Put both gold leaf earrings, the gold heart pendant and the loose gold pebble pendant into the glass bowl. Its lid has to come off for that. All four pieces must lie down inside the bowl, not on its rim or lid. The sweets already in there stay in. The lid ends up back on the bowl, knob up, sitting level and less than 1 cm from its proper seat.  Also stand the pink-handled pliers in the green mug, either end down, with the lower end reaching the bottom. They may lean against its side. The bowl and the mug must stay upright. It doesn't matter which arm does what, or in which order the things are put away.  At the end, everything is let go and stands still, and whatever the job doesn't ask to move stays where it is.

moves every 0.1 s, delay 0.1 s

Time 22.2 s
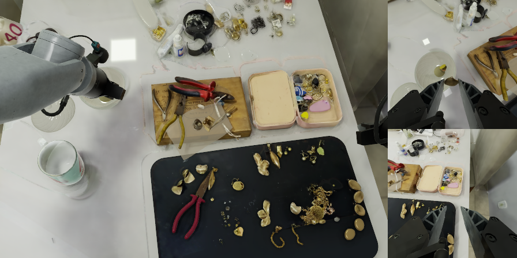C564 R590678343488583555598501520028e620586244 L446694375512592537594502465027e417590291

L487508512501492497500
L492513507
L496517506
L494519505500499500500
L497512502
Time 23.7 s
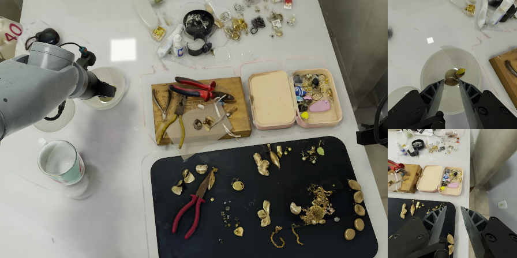C564 R590678343488583555598501520028e620586244 L440707380511591539596500473031e422603292

L501502499500500500506
L500502498
hold
hold
hold
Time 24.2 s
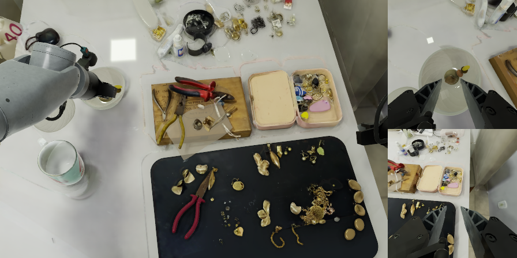C564 R590678343488583555598501520028e620586244 L441707380511591539596500472038e422603292

hold
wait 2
L501482499
L502464498
L510463493500500500495
L519473485499500500495
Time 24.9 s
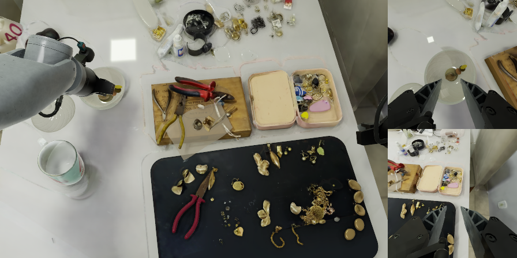C564 R590678343488583555598501520028e620586244 L441698378510592538596501474036e418597291

L525487477497501500495
L526494476497501500500
L526499475497501501500e493500496
L526499475497500501500e494502496
L527500474497500499500
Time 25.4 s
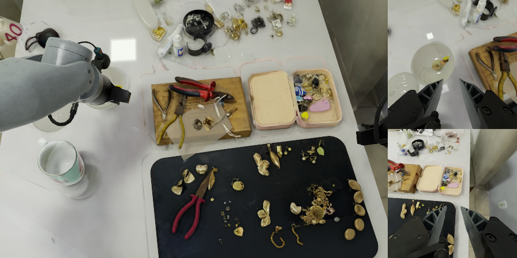C564 R590678343488583555598501520028e620586244 L453696366508594533597501474032e414592289

L527500474497501500500
L525499475497500501500
L527498476497500500500
L528498475497501500500
L527498475498501500500
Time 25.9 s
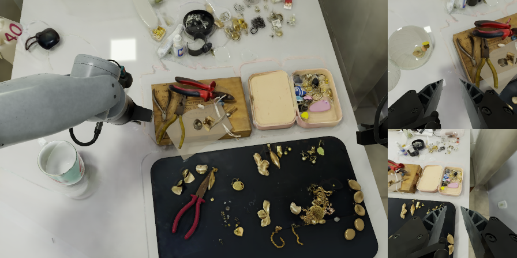C564 R590678343488583555598501520028e620586244 L465697353507596526597500475032e414593289

L527498476498501500500e503505502
L527499475497501501500e505507502
L528500473497501500500
L528500474497501500500
L527500474497500501500
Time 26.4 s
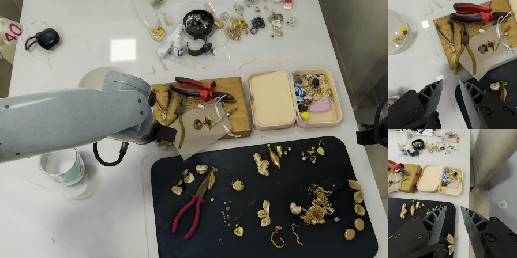C564 R590678343488583555598501520028e620586244 L477697340505598521597500476032e417594290

L528499474497501501500
L527499473497501500500
L526499474497501500500
L526500474497501500500
L527500474497501500500e513512504
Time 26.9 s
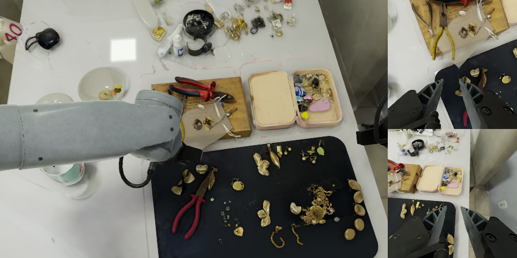C564 R590678343488583555598501520028e620586244 L490697328504599516597500476032e423596293

L527500473497501501500e514513504
L528500472497500500500
L527500473497500500500
L526500473497501501500
L527499473497501501500
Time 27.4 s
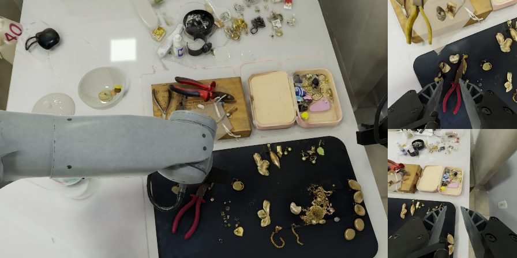C564 R590678343488583555598501520028e620586244 L502698315502599510597501477032e431601296

L527499473497501500500
L526500473497501500500e518515501
L526500473497500500500e519516500
L525500474496500500500
L520499480
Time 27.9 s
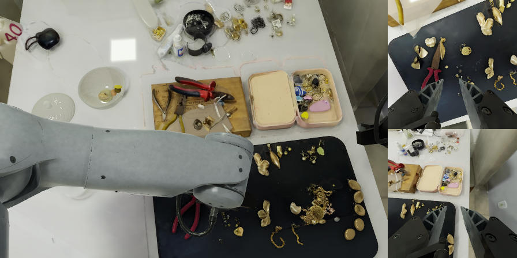C564 R590678343488583555598501520028e620586244 L514698302500600504597500477032e439606297

L517499485499500500500
L511499491
L509499492499500500500
L508499492
L509499492
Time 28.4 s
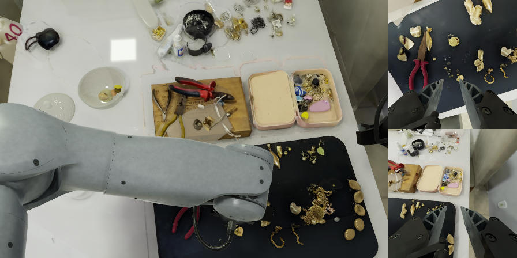C564 R590678343488583555598501520028e620586244 L520698297500600502597500478032e445608297

L508499493499500500500
L507499494
L507499495
L507499495
L507499494499500500500
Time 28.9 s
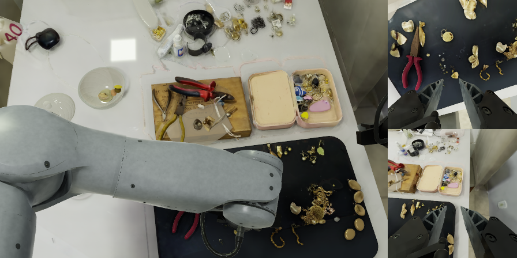C564 R590678343488583555598501520028e620586244 L522699294500600501597500478032e448609297

L505499496
L503499499
L502498500
L501498500
hold
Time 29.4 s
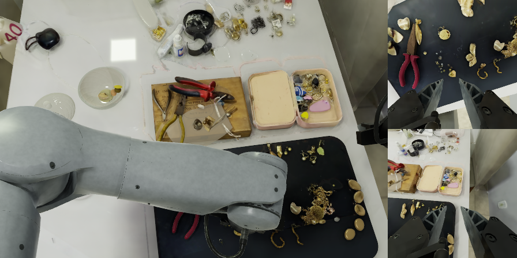C564 R590678343488583555598501520028e620586244 L523698293500600500598500478032e449610297

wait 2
L501511500
L502521500
L500525498
L500523498
L499516499
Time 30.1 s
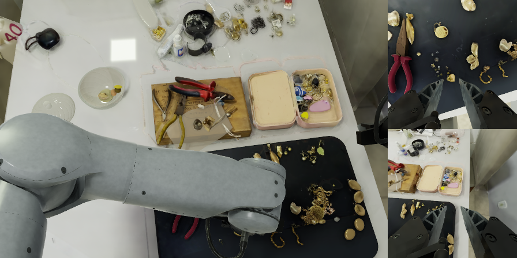C564 R590678343488583555598501520028e620586244 L525706293500600500598500478032e451612296

L498511499
L499507500
L499505499
L500503499500501500495
L499502500500501500495
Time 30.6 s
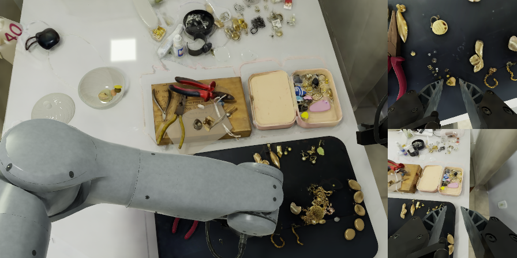C564 R590678343488583555598501520028e620586244 L524709293500600500597500478031e451614296

L499502500500501500490
L499502499500500500490
L499502499500500500490
L499502499500500500490
L499502499500500500490
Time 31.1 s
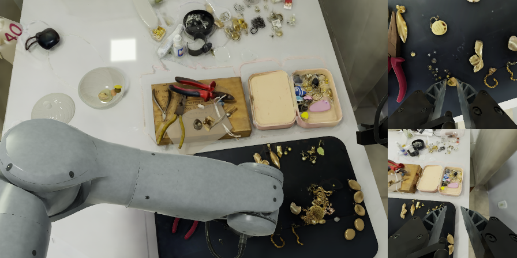C564 R590678343488583555598501520028e620586244 L524709293500600500597500477019e451614296

L499502499500500500491
L499502499500501500495
L499502499499501500495
L499485499499500500495
L499467499500500500505
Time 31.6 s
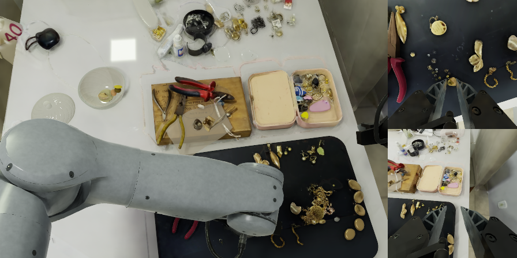C564 R590678343488583555598501520028e620586244 L524708292499600499597500477018e451614296

L502474503
L501491503e497501500
Le498505499
hold
hold
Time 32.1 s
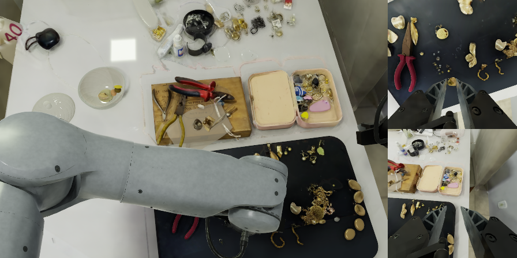C564 R590678343488583555598501520028e620586244 L524701293500600500597500477018e448611297

hold
L491499510
L483498520502500500500
L478497527504499499500
L477498526504500499500
L475499527503500500500
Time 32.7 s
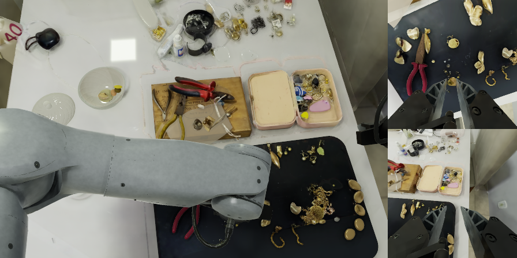C564 R590678343488583555598501520028e620586244 L516700302501600504597500476018e442609296

L475498527503500500500
L475498527504500499500
L475498526504500499500
L474499526503500500500
L475498527503500500500
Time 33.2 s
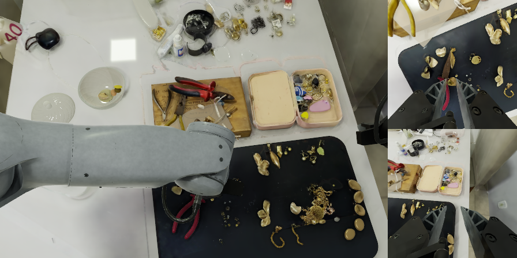C564 R590678343488583555598501520028e620586244 L504699314503600509597499475018e431605295

L475498528504499499500
L475498528504499499500e479500493
L474499527503500500500e481501493
L476499526503499499500
L476498527503499499500
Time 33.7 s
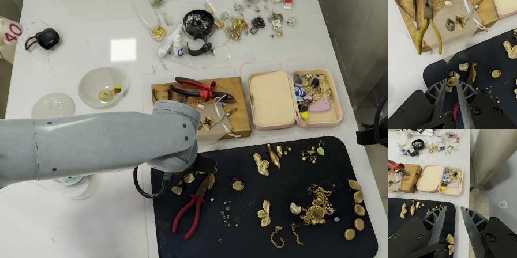C564 R590678343488583555598501520028e620586244 L492698327505599516597499475018e422603292

L475497528503500499500
L474498528504500500500
L473499527504499500500
L474499527503499500500
L474498527503499500500
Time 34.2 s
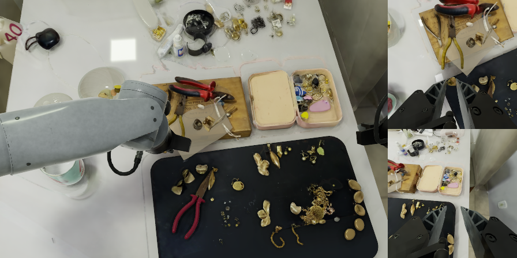C564 R590678343488583555598501520028e620586244 L480697340506598521596499474018e415601289

L474498527503500499500e489503493
L474498527503500499500e490504493
L475499527503498499500
L476499526504499500500
L475498526504500500500
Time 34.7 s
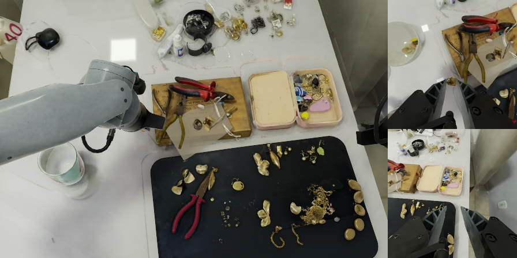C564 R590678343488583555598501520028e620586244 L467696353508596527596500473018e411601286

L475498526503500499500
L473498527503499499500
L473499527503499500500
L473499527503499500500
L474498527503500500500
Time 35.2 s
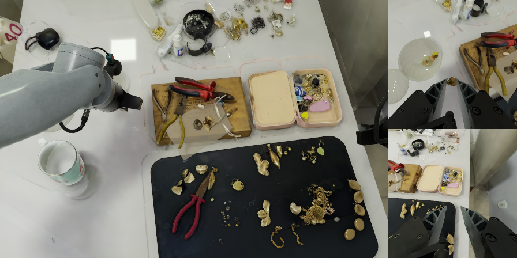C564 R590678343488583555598501520028e620586244 L455695366510594533596499473018e411601286

L475498526503500500500
L476499526503499500500
L477505525504500500500
L479510523504500500500
L486510512
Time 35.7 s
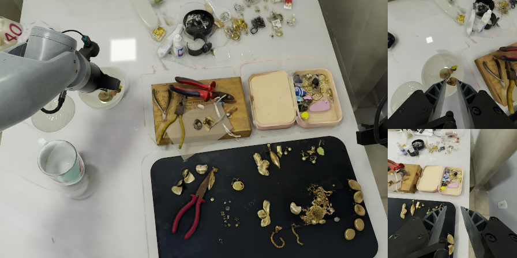C564 R590678343488583555598501520028e620586244 L443696378512592538596500472018e413602287

L492513506
L496518505
L495520503
L497512501
L499509500
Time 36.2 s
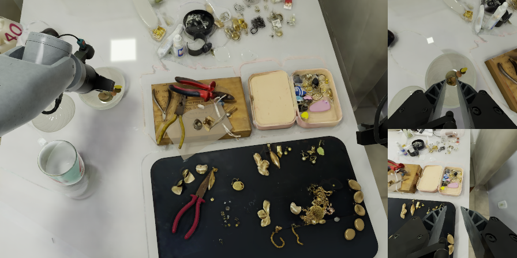C564 R590678343488583555598501520028e620586244 L440702381511592539596500473018e418606289

L500510500
L500511499
L499510500
L500509500
L500508500
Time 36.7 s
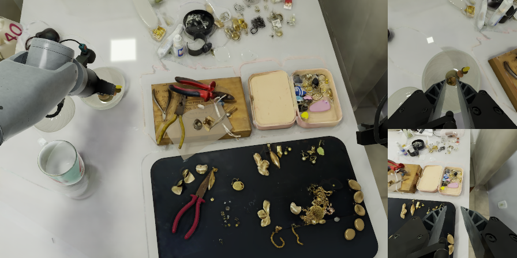C564 R590678343488583555598501520028e620586244 L440706381511592539596500473018e420608289

L500508499
L499507500
L500505500500500500514
L500502500500500500511
L500501499500500500506
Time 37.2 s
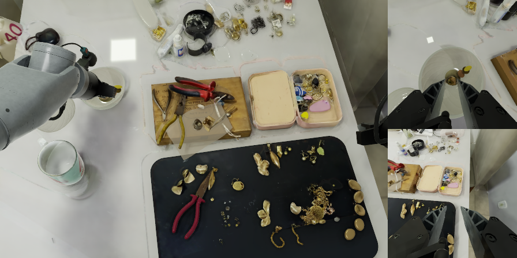C564 R590678343488583555598501520028e620586244 L440709381511592539596500473029e421610290

hold
hold
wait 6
L501480499
L502461499
L512460495500503500516
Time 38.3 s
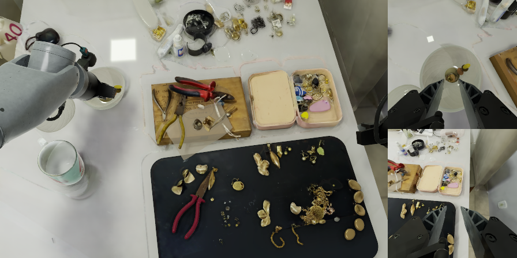C564 R590678343488583555598501520028e620586244 L440702379510592538596500473029e418607289

L521472486499504501516
L528487479498505501509
L529494478498506501500
L529498476497506501500
L529498477497505501500
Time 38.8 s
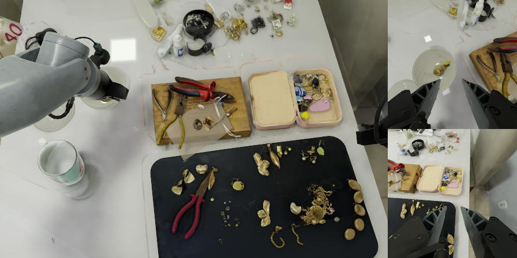C564 R590678343488583555598501520028e620586244 L452696370511594533594502465043e413601287

L529498477498505502500
L529499477498505502500
L531499476497506501500
L531498476497506501500
L531498477497506501500
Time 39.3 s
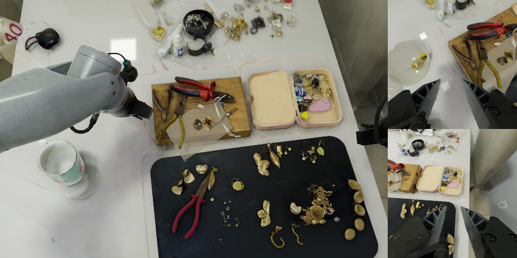C564 R590678343488583555598501520028e620586244 L466697358510596528591503458043e414600288

L531498477498506501500
L531499477498505502500e513492508
L531499476497505502500e515491509
L528499477498506502500
L529500476498506502500
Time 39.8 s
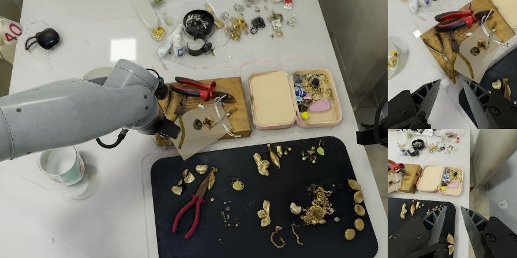C564 R590678343488583555598501520028e620586244 L481697346509597522587503450043e419599291

L529500475497506502500
L530500475497506502500
L529500476497506502500
L531501475497506501500
L530501475497506501500e523495508
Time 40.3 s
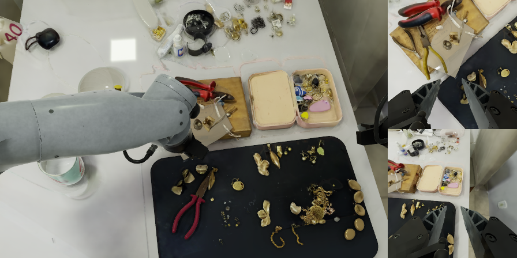C564 R590678343488583555598501520028e620586244 L495697335507598516582503443043e427599295

L530500474497506501500e524494507
L528499476498506503500
L529500476498506502500
L530500476498506502500
L529500476498505502500
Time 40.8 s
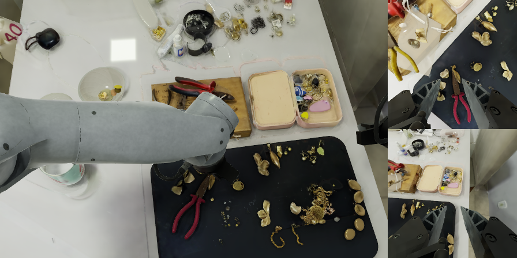C564 R590678343488583555598501520028e620586244 L509698322505599510576503436043e439598298

L530500476498505501500
L530500476497505501500
L530500476497505501500
L530500476498506502500
L527500478498505502500e530498498
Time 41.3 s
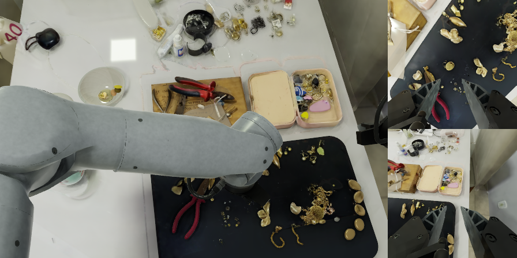C564 R590678343488583555598501520028e620586244 L524698311502600505571502429043e452600299

L524500481498504501500
L517500487499504501500
L510500492
L508500493
L509500493499501501500
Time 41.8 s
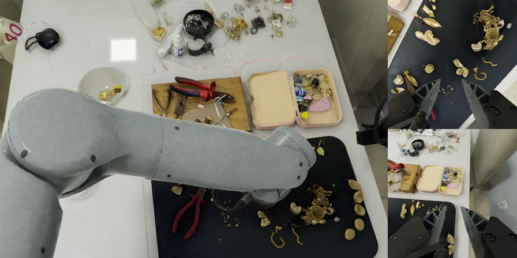C564 R590678343488583555598501520028e620586244 L532698305501600502567501426043e461600298

L510500492
L509500494499502500500
L507500495
L507499495e509496499
L507499495500501500500e509496498
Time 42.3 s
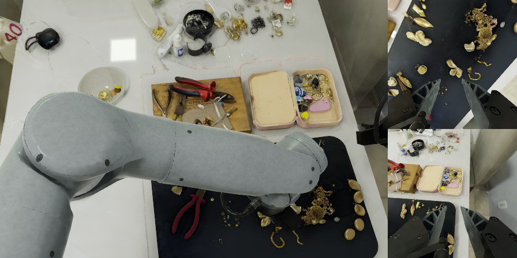C564 R590678343488583555598501520028e620586244 L535699301501600500566499425043e464600298

L506499497500502501500
L504500497
L503500499
hold
hold
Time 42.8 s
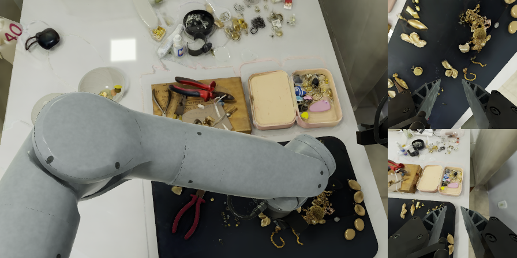C564 R590678343488583555598501520028e620586244 L537698300500600500565500424043e467601297

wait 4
L500511499
L501522499
L500524499
L501521499
L500514500
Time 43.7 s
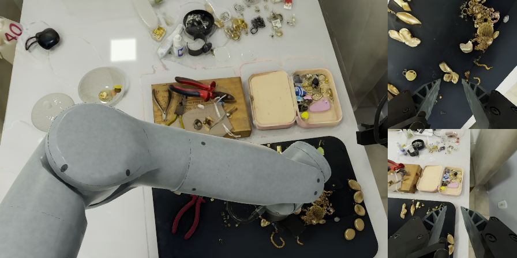C564 R590678343488583555598501520028e620586244 L537707300500600500565500424043e469605296

L500509499
L501505501
L501504500
L500503500500500500495
L500503500500500500495
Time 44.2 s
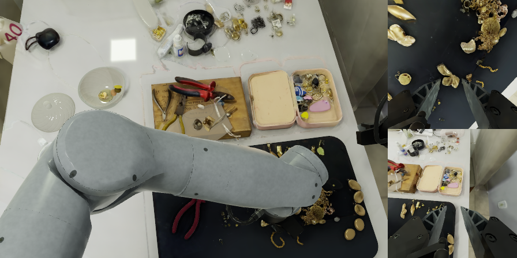C564 R590678343488583555598501520028e620586244 L538709300500600500565500424043e469607295

L500503500500500500490
L500502499500500500490
L500501498500499499490e498505499
L500500498500499499490e498506499
L500500498499500500495
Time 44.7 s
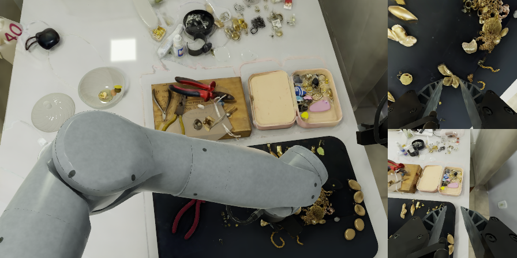C564 R590678343488583555598501520028e620586244 L537709301500600501565501424033e469607296

L500500498499500500495
L501482499500500500495
L501465499500500499505
L502473504
L500490505
